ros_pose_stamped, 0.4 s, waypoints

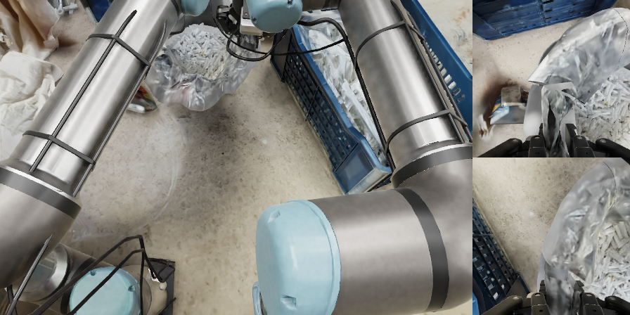R 528 -29 259, 1 5 -100, 9 99 5, 34. L 549 182 299, 0 5 -100, -11 -99 -5, 26. Camera 14 -4 978, 32 0 -95, -1 -100 -1
right_pose: {position: {x: 0.5278, y: -0.0292, z: 0.2591}, orientation: {x: 0.045, y: 0.999, z: 0.024, w: 0.004}}
right_gripper: {position: 0.0337}
left_pose: {position: {x: 0.5488, y: 0.1815, z: 0.2985}, orientation: {x: -0.998, y: 0.057, z: 0.000, w: 0.027}}
left_gripper: {position: 0.0257}

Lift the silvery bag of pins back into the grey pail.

right_pose: {position: {x: 0.5532, y: -0.0181, z: 0.2360}, orientation: {x: 0.044, y: 0.999, z: 0.025, w: 0.003}}
right_gripper: {position: 0.0002}
left_pose: {position: {x: 0.5744, y: 0.1910, z: 0.2806}, orientation: {x: -0.998, y: 0.057, z: -0.001, w: 0.028}}
left_gripper: {position: 0.0000}
